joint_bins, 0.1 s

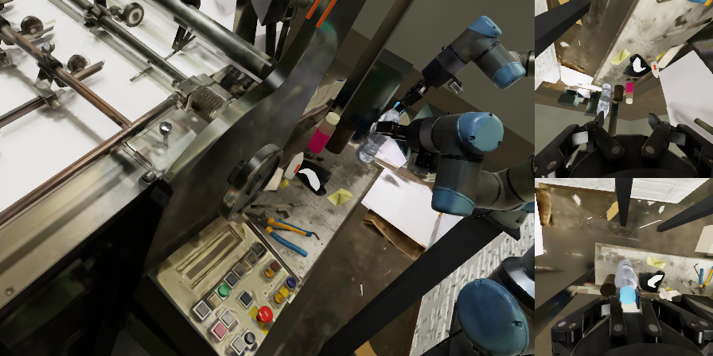R joints 78 -96 130 -136 -86 -18, 451 -254 294, 21 3 -98, -12 99 1, 31. L joints 47 -80 146 -208 -104 7, 414 22 313, 40 -69 -60, 84 54 -6, 88. Camera 411 999 714, 19 -78 -60, -78 -49 39

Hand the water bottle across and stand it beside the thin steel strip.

141 130 126 128 125 140 1 127 146 119 117 120 135 255
